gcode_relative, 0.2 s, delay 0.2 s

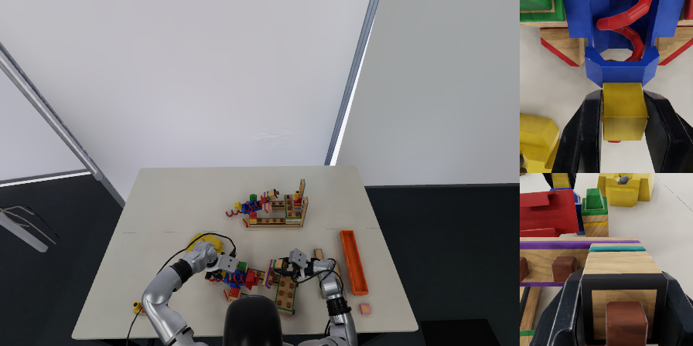R 302 -87 116, 27 90 -34, 95 -30 -3, 31. L 292 116 79, -7 -24 -97, -96 28 0, 23. Camera -64 -9 1015, 67 -3 -74, -4 -100 0

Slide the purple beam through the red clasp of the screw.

T1 G91 G1 X1.2 Y0.4 Z-0.7 A-0.1 B0.0 C0.2 S19.6
T2 G91 G1 X-0.1 Y-0.2 Z0.5 A0.0 B0.0 C-0.2 S8.8
